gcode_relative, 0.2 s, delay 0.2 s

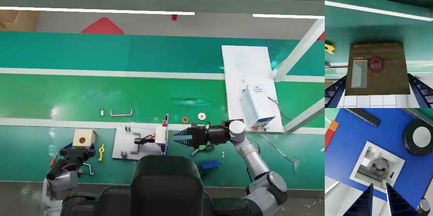R 351 -80 174, 4 93 -36, -87 -14 -47, 24. L 335 397 58, 71 0 -71, 0 100 1, 103. Camera 30 -11 1227, 41 0 -91, 3 -100 1

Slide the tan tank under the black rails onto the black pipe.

T1 G91 G1 X0.0 Y0.0 Z0.0 A0.0 B0.0 C0.0 S23.5
T2 G91 G1 X3.1 Y-0.4 Z-3.4 A0.0 B0.0 C0.0 S103.1
